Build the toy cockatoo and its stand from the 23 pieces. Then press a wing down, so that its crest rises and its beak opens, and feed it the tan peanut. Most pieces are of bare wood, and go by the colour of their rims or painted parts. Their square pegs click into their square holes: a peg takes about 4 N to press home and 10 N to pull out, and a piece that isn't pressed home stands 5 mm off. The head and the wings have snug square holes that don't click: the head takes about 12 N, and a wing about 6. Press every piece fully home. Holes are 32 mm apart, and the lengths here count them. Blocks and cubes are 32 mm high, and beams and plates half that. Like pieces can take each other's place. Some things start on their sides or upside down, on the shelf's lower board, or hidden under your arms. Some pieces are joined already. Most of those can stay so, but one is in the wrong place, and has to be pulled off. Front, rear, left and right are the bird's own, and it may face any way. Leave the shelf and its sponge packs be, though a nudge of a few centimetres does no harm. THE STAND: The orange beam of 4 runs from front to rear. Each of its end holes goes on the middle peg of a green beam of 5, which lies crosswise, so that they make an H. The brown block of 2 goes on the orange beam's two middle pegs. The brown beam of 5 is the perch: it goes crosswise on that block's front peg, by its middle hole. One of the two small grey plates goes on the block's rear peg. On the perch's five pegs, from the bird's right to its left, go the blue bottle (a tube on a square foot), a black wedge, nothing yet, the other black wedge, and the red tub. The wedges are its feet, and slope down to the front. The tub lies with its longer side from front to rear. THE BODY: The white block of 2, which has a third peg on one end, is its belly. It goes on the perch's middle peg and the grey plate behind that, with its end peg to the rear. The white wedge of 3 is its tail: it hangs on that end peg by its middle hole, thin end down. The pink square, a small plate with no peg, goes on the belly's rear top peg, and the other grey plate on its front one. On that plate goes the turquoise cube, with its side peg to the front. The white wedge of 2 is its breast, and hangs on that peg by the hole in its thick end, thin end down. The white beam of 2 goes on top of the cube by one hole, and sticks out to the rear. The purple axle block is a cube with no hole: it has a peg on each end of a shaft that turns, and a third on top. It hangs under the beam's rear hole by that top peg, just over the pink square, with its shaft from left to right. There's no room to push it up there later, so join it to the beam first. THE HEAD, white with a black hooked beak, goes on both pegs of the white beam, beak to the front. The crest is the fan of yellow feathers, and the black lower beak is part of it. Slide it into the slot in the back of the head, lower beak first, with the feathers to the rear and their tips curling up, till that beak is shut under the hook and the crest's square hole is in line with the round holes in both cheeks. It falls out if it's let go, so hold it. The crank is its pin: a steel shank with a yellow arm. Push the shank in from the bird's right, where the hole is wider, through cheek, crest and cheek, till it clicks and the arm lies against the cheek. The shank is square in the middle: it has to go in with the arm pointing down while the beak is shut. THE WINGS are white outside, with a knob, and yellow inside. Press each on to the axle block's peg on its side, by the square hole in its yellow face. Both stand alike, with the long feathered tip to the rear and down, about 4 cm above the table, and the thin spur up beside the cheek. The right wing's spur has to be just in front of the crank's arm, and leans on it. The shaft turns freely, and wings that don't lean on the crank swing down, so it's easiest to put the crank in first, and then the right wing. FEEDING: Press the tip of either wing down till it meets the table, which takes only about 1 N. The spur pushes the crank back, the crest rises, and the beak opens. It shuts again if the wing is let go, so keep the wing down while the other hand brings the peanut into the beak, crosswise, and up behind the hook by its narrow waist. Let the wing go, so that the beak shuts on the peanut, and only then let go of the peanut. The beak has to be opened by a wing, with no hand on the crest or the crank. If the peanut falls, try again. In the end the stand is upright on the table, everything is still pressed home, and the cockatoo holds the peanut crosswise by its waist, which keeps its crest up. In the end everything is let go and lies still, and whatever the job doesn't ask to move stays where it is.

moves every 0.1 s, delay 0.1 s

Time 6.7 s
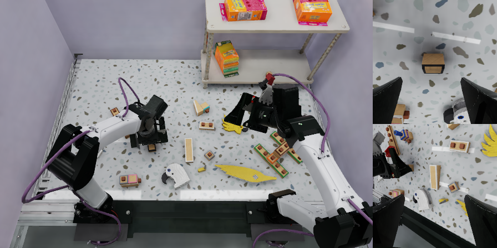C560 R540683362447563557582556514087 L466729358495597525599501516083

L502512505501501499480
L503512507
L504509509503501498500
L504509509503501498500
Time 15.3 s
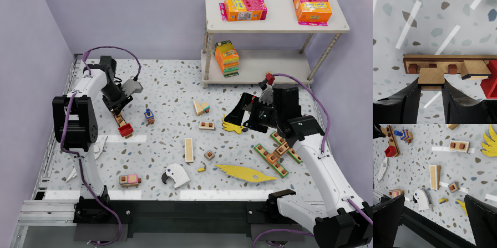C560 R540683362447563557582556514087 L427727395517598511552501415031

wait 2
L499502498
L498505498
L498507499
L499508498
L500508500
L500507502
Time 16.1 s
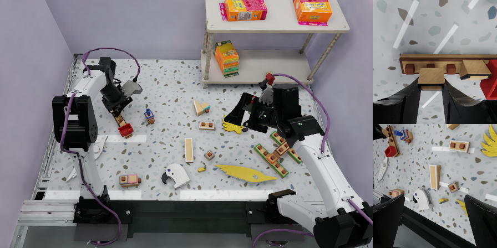C560 R540683362447563557582556514087 L427728394517598509553499415031

L500507503
L500508504
L500508503
L500508503
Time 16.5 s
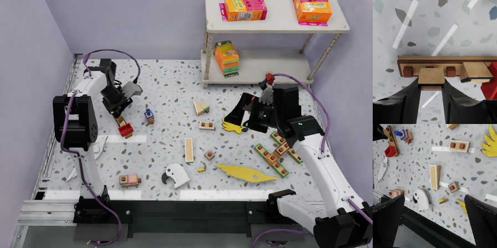C560 R540683362447563557582556514087 L427730394517598509553498415031

L500508503
L500508503
L500508502
L500508502
L500508502
L500508502
L500508502
L500508502
L500502502
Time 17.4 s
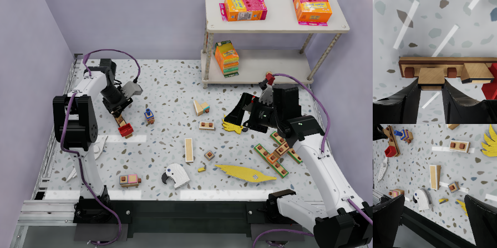C560 R540683362447563557582556514087 L427730394517598510553499415031

L500496503
L500494503
L500492503
L500492505
L500492505
L500494506
L500496506
L500497506
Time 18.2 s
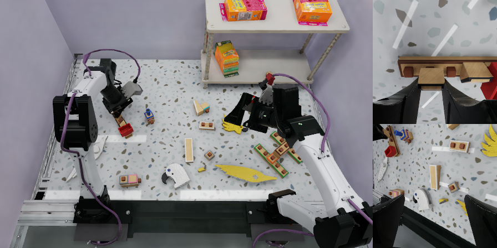C560 R540683362447563557582556514087 L427730394517598509553498415031

L500499506
L500498506
L500498505
L500498504
L500498504
L500498504
L500498504
L500498504
L500498504
L500498504
L500498504
L500498504
L500498504
L500498504
L500498504
L500498503
L500499502
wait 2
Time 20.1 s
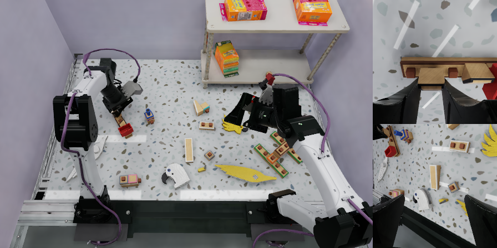C560 R540683362447563557582556514087 L427730395517598510552499415031

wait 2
L500501499
L499503499
L499505498499500501490
L499506498498500501490
L500507496
L499507496497500501490
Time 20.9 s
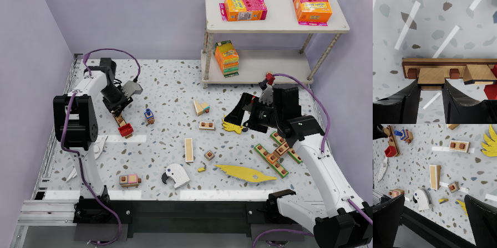C560 R540683362447563557582556514087 L427730395517598510552500415031

L499507496
L499507496
L499506496
L498506496
L498506496
L498507495
L499506495
L499506495
L499506495
L498507495
L498507495
L498506495
L499506495
L499506495
L499506495
L498506495
L498506495
L498506495
L499506495
L499506495
L499501496
L499496497
L499494497
L499492497
L499492498
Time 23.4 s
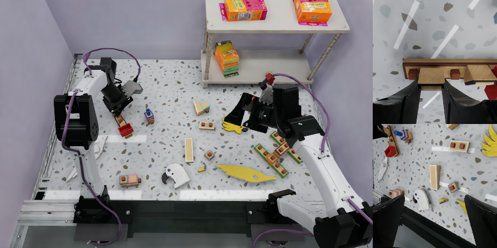C560 R540683362447563557582556514087 L427730396517598509552499415031

L499492498
L499494499
L499496500
L499498500
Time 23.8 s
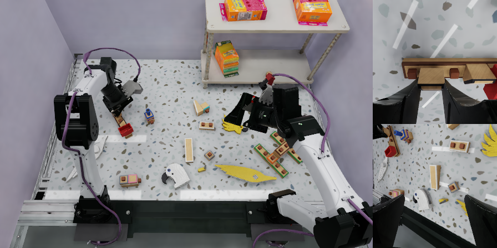C560 R540683362447563557582556514087 L427730395517598508552498415031

L498499500
L498498500
L499498499
L499498499
L499498498
L499498498
L498498498
L499498498
L499498498
L499498498
L498498498
L498498498
L499498498
L499498498
L499498498
L499498498
L498498498
L498498498
L499498499
L499498499
L499498499
L498498499
L499498499
L499498499
L499498499
L499498499
L499498499
L498498499
L499498499
L499498500
L499498500
L499498498
L499497497
L499497497
L499497497
L500497497
L500498498
L500498498
L499498498
L500498498
L500498498
L500498498
L500498498
L499498498
L500498498
L500498498
L500498498
L500498498
L500498498
L500498498
L500498498
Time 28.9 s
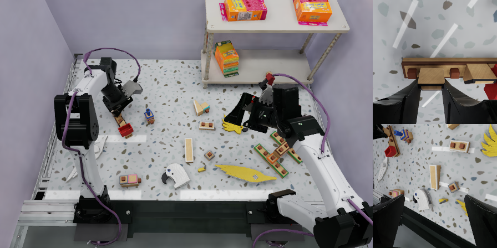C560 R540683362447563557582556513087 L426730395517598508552498415031

L501498499
L501498499
hold
hold
L501498499
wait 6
L502498499
L503497499
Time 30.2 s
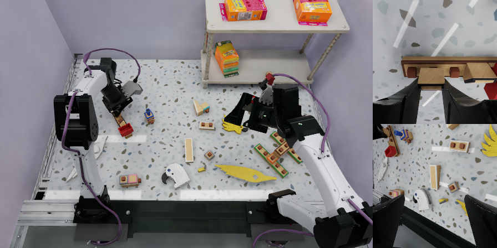C560 R540683362447563557582556513087 L426730395516598508552499415031

L502498500
L502498501
L502498502
L501499503
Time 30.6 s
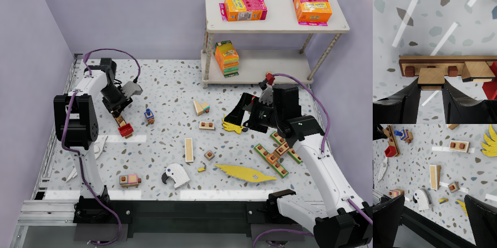C560 R540683362447563557582556513087 L426730394516598508553498415031

L501499503
L501499503
L501499503
L501499503
L501499503
L501499503
L501499502
L501499502
L501499502
L501499502
L501499502
L501499502
L501499502
L501499502
L501499502
L501499502
L501499502
L501499501
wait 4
L501498502
L502498504
L502498504
L501498504
L500498505
L500499504
L500499504
L500499504
L500499504
L500499504
L500499504
L500499504
L500499504
L500499504
L500499504
L500499504
L500499504
L500499503
hold
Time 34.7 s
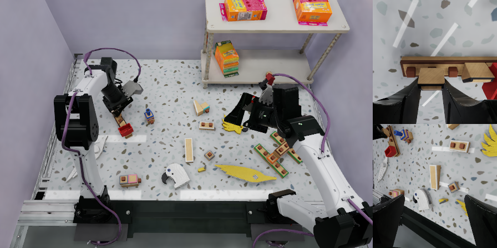C560 R540683362447563557582556513087 L427729395516598509552499415031

hold
L500502499
L500502500
L500502500
L500502500
L499502499
L500503499
L500503499
L500503499
L500503499
L500503499
L500503499
L500503499
L500503499
L500503499
L500503499
L500502499
L500505498498500499490
L499508498
L499510498497500500490
L499511497497500500490
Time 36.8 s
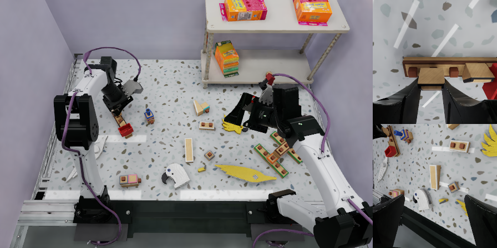C560 R540683362447563557582556513087 L427729396517598509552499415031

L499512496496500500490
L499512497496500500490
L499512497496500500490
L499511497497500500490
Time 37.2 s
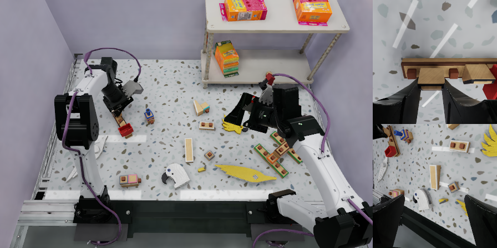C560 R540683362447563557582556513087 L427730395517598508552498415031

L498509498
L498509498
L498509498
L498509497
L498509497
L499509497
L498509497
L498509497
L498509497
L498509497
L498509497
L499509497
L500508497
L499502498
L498495499
L498494499
L498492499
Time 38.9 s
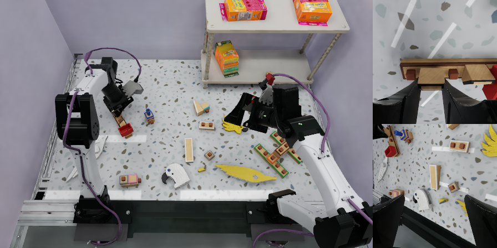C560 R540683362447563557582556513087 L427730395517598506552496415031

L499492499
L499493499
L499495500
L499497500
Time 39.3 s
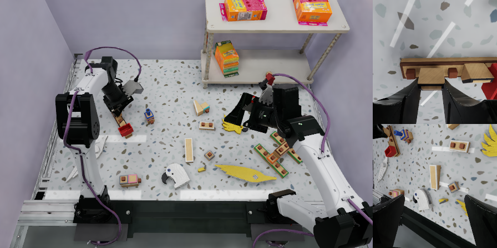C560 R540683362447563557582556513087 L427729395517598505552496415031

L499499501
L499500501
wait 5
L498498500
L496497500
L497497500
L498497500
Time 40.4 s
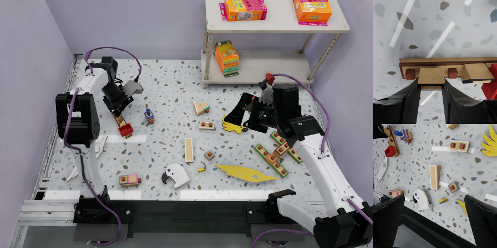C560 R540683362447563557582556513087 L427730395517598505552495415031

L498498500
L499498500
hold
hold
hold
L499498500
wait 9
L500500499
L500502499499500500490
L500503499
L500505498
L500505498
L500506498498500500490
L500506497
L500506497
L500506498
L500506498
L500506498
L500506498
L500506498
L500506498
L500506498
L500506498
L500506498
L500506498
L500505499
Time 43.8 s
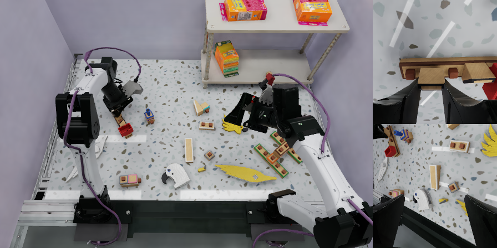C560 R540683362447563557582556513087 L427730395517598504552495415031

L500503499
L500502499
L500502499
L500502499
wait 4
L500502499
hold
hold
hold
L500510496501501502490
L500519493502502503490
L500524489499501504490
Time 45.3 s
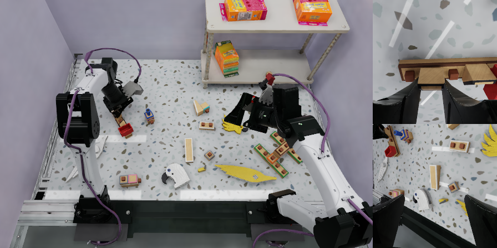C560 R540683362447563557582556513087 L427731395517598505552495414031

L500528487494501504490
L498530487490500503490
L497532485487500502490
L497532484489500500490
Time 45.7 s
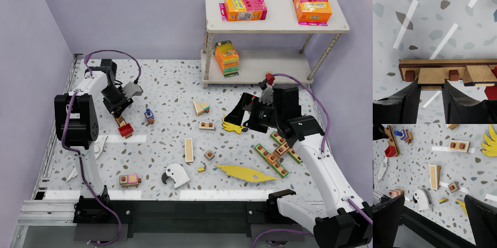C560 R540683362447563557582556513087 L427731395517598508551498414031

L497532483491500499490
L499532482492500501490
L500532481493501503490
L500517491497501504490
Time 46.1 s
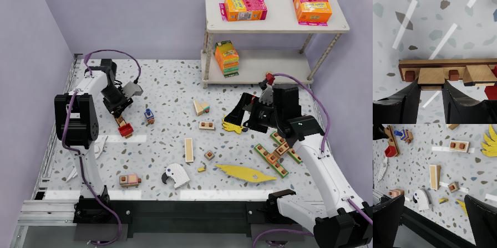C560 R540683362447563557582556513087 L427731395517598508551498414031

L499503500501500504490
L497502500499500504490
L497501499499500504490
L497502499499500504490
L497502499499500504490
L497502499499500504490
L497502499499500504490
L497502499499500504490
L497502499499500504490
L497502499499500504490
L497502499499500504490
L497502499499500504490
L497502499499500504490
L497502499499500504490
L497502499499500504490
L497502499499500504490
L499511495497500504490
L500521490495500505490
L500528487491501507490
L501534483487501508490
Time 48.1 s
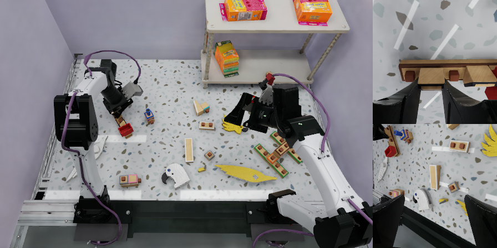C560 R540683362447563557582556513087 L427731395517598509551499414031

L500537483484500505490
L499540483481500501490
L498540480484500498490
L497539477490500496490
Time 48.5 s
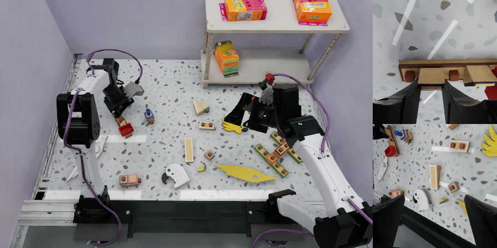C560 R540683362447563557582556513087 L427731395515599505551496414031

L501539476494501499490
L502537477496501503490
L502519491498501504490
L500500505500500504490
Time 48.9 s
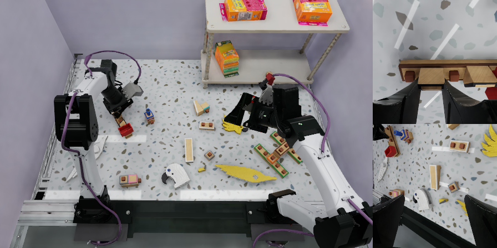C560 R540683362447563557582556513087 L427732395517598510551500414031

L500501502498500504490
L500501502498500504490
L500501500498500504490
L500501500499500504490
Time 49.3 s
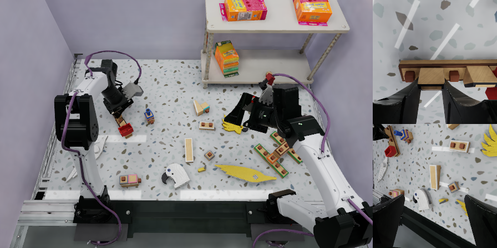C560 R540683362447563557582556513087 L427732395516598509551500414031

L500501501499500504490
L500501501499500504490
L500501501499500504490
L500501502499500504490
L500501502499500503490
L500501502499500503490
L500501502500500503490
L500501502500500503490
L500501502500500503490
L500501501499500503490
L500501500499500503490
L500501500499500503490
L500501501500500503490
L500501501500500503490
L500501501500500503490
L500512494496500504490
L500523488492500505490
L500532483487500507490
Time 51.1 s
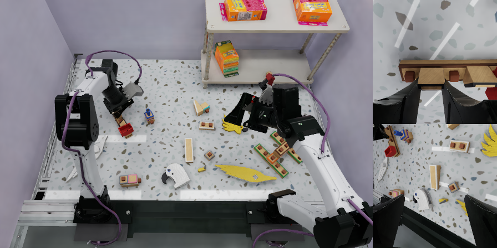C560 R540683362447563557582556513087 L427732395515598509551500414031

L501540479483500508490
L499541481481500504490
L498541482480500500490
L497540479485500496490
